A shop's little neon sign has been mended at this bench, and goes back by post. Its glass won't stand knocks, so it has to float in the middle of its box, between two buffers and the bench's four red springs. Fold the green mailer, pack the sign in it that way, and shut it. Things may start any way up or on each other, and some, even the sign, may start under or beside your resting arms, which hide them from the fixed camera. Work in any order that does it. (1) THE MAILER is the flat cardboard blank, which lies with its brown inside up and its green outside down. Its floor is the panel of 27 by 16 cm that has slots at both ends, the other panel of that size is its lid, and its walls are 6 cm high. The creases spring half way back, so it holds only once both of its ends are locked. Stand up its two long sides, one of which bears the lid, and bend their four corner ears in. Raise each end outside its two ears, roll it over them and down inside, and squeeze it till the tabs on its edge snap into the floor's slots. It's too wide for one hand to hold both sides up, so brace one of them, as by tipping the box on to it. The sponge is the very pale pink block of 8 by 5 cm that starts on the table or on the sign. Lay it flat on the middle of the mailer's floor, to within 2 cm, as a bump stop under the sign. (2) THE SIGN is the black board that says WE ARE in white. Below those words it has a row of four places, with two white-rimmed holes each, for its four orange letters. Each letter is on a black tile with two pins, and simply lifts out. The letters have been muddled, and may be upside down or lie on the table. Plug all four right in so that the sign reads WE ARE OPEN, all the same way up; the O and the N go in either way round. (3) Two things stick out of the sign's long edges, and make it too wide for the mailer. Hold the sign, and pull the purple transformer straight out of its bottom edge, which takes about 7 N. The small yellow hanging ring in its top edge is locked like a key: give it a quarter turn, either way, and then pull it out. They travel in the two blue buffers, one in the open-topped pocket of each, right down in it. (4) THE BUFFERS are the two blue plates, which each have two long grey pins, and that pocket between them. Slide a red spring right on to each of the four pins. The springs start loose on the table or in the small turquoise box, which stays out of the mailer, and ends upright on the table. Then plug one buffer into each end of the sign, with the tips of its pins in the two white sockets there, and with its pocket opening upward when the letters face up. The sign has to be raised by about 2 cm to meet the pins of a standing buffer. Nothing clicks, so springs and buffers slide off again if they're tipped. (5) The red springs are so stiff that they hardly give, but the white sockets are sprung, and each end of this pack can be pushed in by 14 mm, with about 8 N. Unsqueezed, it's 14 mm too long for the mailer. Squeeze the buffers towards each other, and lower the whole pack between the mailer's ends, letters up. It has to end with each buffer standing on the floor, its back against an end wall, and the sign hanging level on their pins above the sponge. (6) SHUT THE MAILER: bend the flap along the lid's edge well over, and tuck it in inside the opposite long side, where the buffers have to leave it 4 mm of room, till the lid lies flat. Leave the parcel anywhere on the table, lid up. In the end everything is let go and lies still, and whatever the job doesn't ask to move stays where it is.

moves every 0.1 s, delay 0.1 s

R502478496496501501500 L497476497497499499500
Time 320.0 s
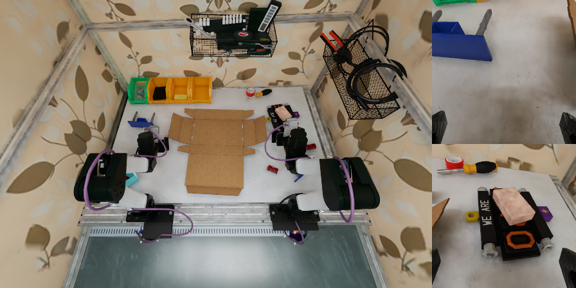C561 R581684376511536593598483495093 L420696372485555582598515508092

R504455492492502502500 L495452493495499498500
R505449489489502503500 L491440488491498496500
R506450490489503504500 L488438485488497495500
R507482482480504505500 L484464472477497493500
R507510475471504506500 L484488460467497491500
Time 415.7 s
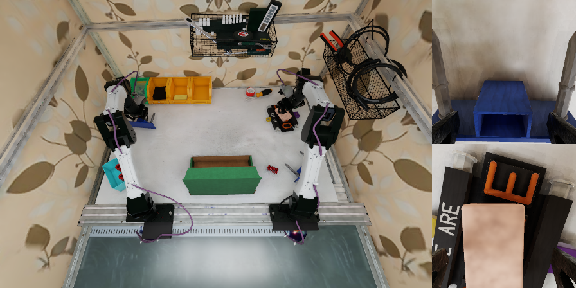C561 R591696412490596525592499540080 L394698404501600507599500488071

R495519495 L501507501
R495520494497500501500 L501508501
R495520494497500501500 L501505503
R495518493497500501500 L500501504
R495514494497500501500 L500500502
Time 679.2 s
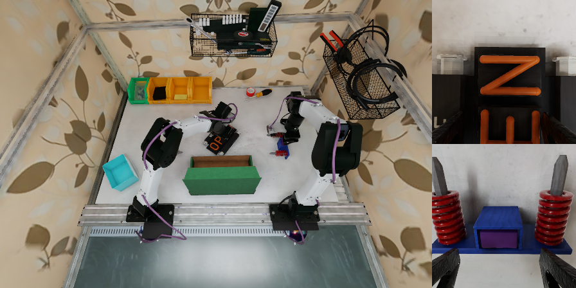C561 R580692363499600499501501600062 L507702383528589536580499440061

L467460494510500493500
L469462493510501493500
L473464494510501493500
L474467493510501494500
L479469496509501494500
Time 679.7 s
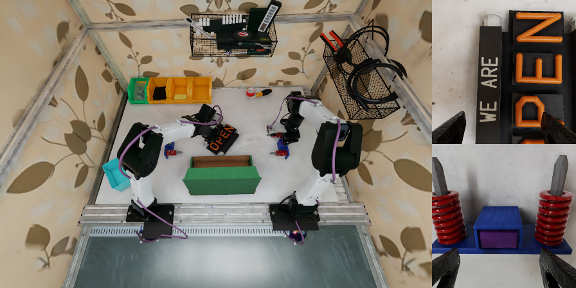C561 R580692363499600499501501600062 L493696377530587540581500441061

L490478502508501495494
L498487506507501495494
L502493508506501495488
L502497507505501496488
L502499507504501496488
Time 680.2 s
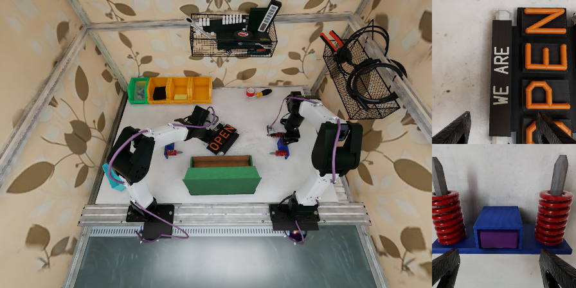C561 R580692363499600499501501600062 L489694376532584543580500440050

L501500507504500497488
L501504506503500497490
L500505505502500498494
L500502505
L500499505502500498500
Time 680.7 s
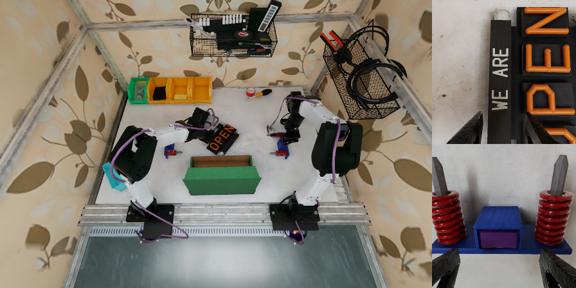C561 R580692363499600499501501600062 L490697376533583544580500440034

L500496505502500498500
L499495504502500498500
L499495504502500498500
L499495504502500498500
L499495504502500498500
L499495504502500498500
L499495504502500498500
L499495503502500498500
L499496502
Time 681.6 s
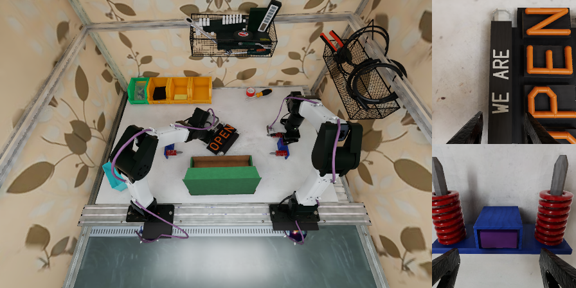C561 R580692363499600499501501600062 L490697377533583545580500440033

L500496501
L501496501
L501495501
L501496501
L500496501
L500496501
L500496501
L500496501
L500496501
L500503502
L500509503
L500512503
L500516502
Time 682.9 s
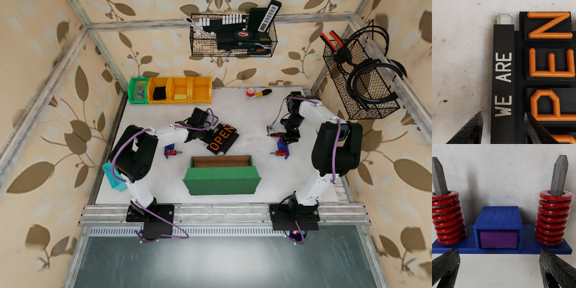C561 R580692363499600499501501600062 L490697378535582546580500440033

L500517501
L500515500
L501513501
L501513501
L501513501
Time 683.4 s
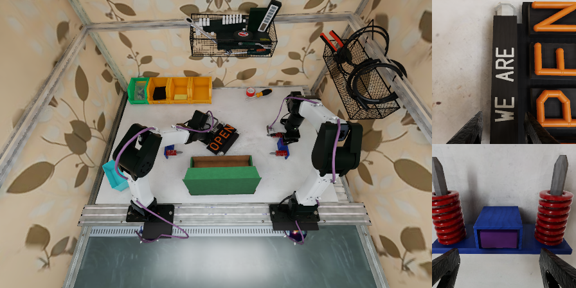C561 R580692363499600499501501600062 L490702378535582546580500440033

L500512499
L500509499
L500506499
L500505500
L500505499
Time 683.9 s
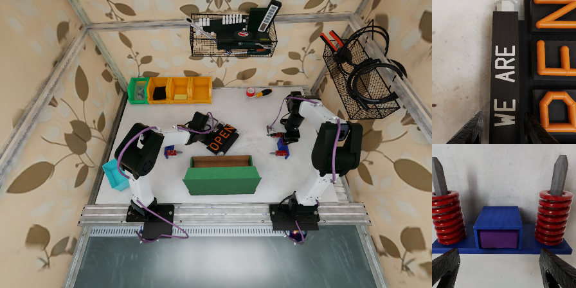C561 R580692363499600499501501600062 L490703379535581546580500440033

L500505499
L500506499
L499506498
L500506498
L500506498
L500505499
L500506499
L500506498
L500505499
L500505499
L500505499
L500505499
L500505499
L499505499
L500503499
hold
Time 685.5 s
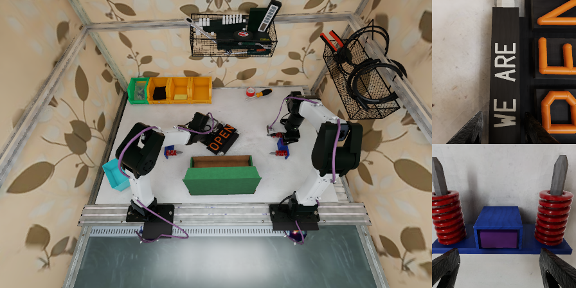C561 R580692363499600499501501600062 L490705378534582546580500440033

hold
hold
L500500500499500499466
L500500500499500499466
L500500500499500499478
L500500500500500500477
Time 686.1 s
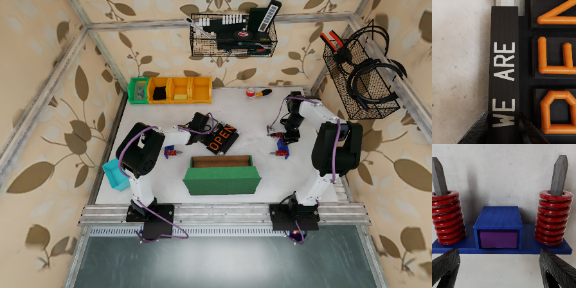C561 R580692363499600499501501600062 L490705378535582546580500440024

L500500500500500500477
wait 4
R498509499501500499500 L500492500
R495517498502499499500 L500484500
R496522498 L500482500
R497524498 L500480500
R499520501 L500478500
R500520503 L500476500
R500518501 L500474500
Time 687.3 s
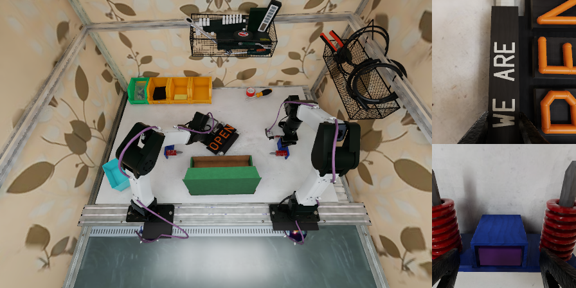C561 R579697363499600500500500600062 L490705378534583545580500440024

R500515499 L500472501
R500513498 L501471502
R500513496 L502469503
R500513495 L503468505503500498490
R500513495497500499500 L503466506504500497490
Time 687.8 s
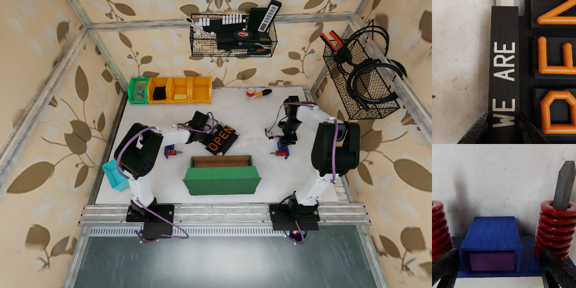C561 R579698364499600503500497600062 L489704377533584542580500439024

R500512495497500499500 L504464507504500497490
R500512495497500499500 L504463507505499497490
R500512495497500499500 L505449508505499496490
R500512495497500499500 L506435509506499496490
R500512495497500499500 L507421511507499495490
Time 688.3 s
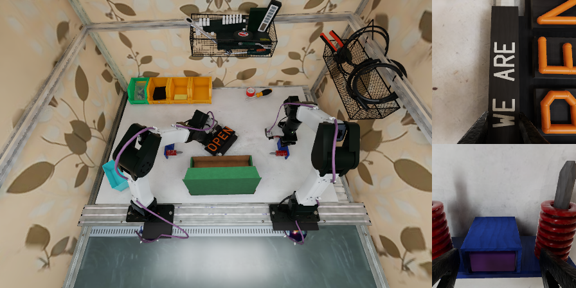C561 R579698364499600503500497600062 L488702375531587539579499439024

R500511495 L507427512508499494490
R500508496 L506441511508499494490
R500503499 L504445507506499496490
L502442504505499497490
L504428506506500496490
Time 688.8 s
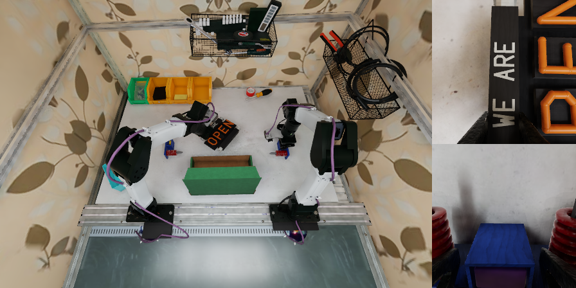C561 R579701362499600500499500600062 L488689376531586540580500439024

L505429508508500495490
L504424507508500495490
L502424504507501495490
L501423503506502496490
L502428504506507495490
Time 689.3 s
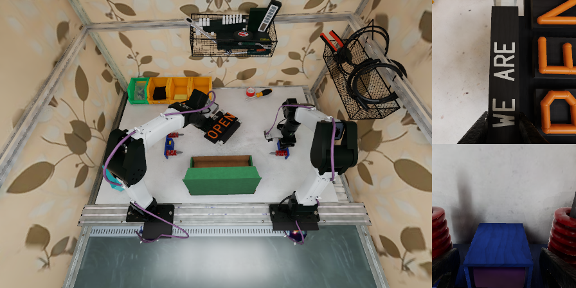C561 R579701362500600500500500600062 L490674378531586541579500439024

L503435503505513495490
L505449503505519495490
L506462503504524496490
L510475504503527497490
L512483504501530498490
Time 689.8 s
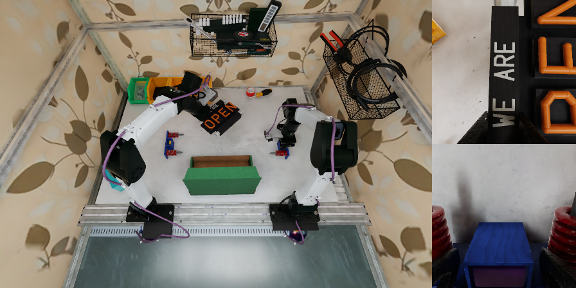C561 R579701362500600500500500600062 L489659382539583539569501428024

L513485504501532497490
L513482503502533496490
L512479501503533495490
L512479498503533495490
L512482496502533495490
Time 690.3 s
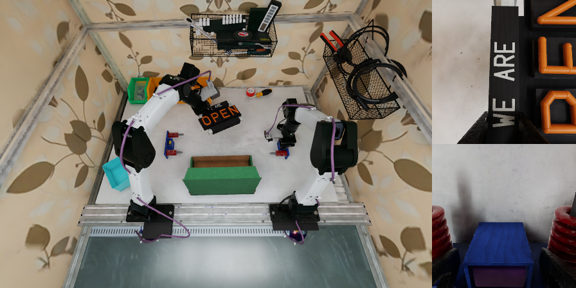C561 R579701362500600500500500600062 L491660387548584524542501409024

L512485494500532495490
L510494492499529495490
L509501489498527495490
L507514485497520495490
L507521485497515495490
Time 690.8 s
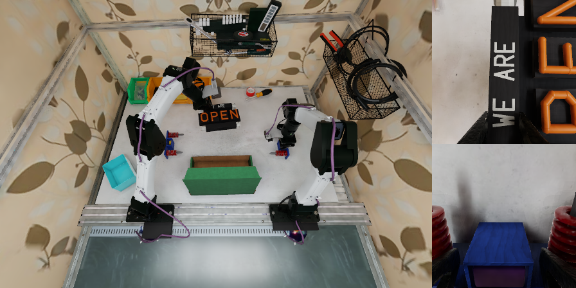C561 R579701362500600500500500600062 L493663391553584509511503401024

L507526487498510494490
L507513491500506493490
L509508497503504492490
L511505501505503491490
L511510500504502491490
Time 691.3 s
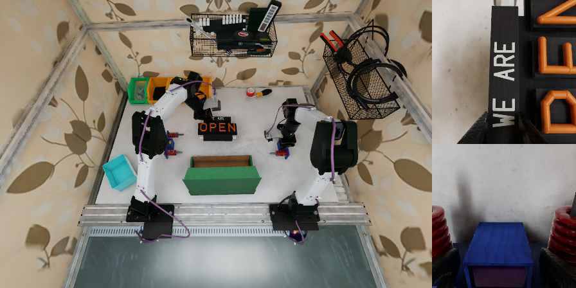C561 R579701362500600500500500600062 L492680388551586499502497400024

L510504499503502491490
L511498500504502491490
L512494501504502491490
L511496500503502491490
L510496497501502492490
